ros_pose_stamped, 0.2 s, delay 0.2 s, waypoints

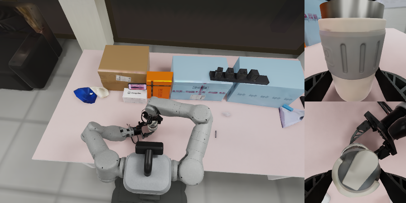R 386 0 160, 0 0 -100, 34 94 0, 77. L 384 5 41, 33 -92 -20, -94 -34 0, 69. Camera -128 -28 1358, 50 3 -87, 6 -100 0
right_pose: {position: {x: 0.3865, y: 0.0003, z: 0.1604}, orientation: {x: 0.171, y: 0.985, z: 0.001, w: 0.002}}
right_gripper: {position: 0.0774}
left_pose: {position: {x: 0.3836, y: 0.0048, z: 0.0408}, orientation: {x: 0.634, y: -0.443, z: 0.518, w: 0.365}}
left_gripper: {position: 0.0694}

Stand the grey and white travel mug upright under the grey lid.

right_pose: {position: {x: 0.3867, y: 0.0012, z: 0.1539}, orientation: {x: 0.168, y: 0.986, z: 0.001, w: 0.001}}
right_gripper: {position: 0.0367}
left_pose: {position: {x: 0.3852, y: 0.0049, z: 0.0411}, orientation: {x: 0.634, y: -0.444, z: 0.519, w: 0.364}}
left_gripper: {position: 0.0285}
